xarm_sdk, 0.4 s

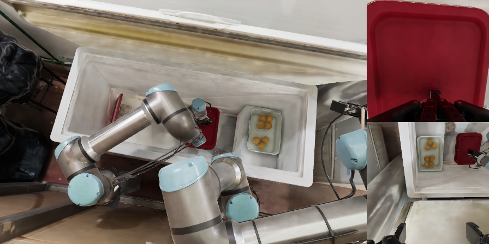R 360 -533 1047, 47 -2 -88, 6 100 0, 87. L 430 -152 197, -16 -17 -97, -3 -98 18, 0. Camera 98 -61 1748, 21 3 -98, 12 -99 0
right.set_servo_cartesian([360.2, -532.8, 1047.4, 179.7, 27.9, 176.5])
right.set_gripper_position(845)
left.set_servo_cartesian([430.4, -151.5, 197.0, 169.4, 8.8, -3.3])
left.set_gripper_position(0)

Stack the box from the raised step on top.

right.set_servo_cartesian([365.0, -524.4, 964.0, 179.9, 20.7, 176.4])
left.set_servo_cartesian([435.4, -145.9, 275.1, 171.4, 6.1, -13.7])
left.set_gripper_position(363)
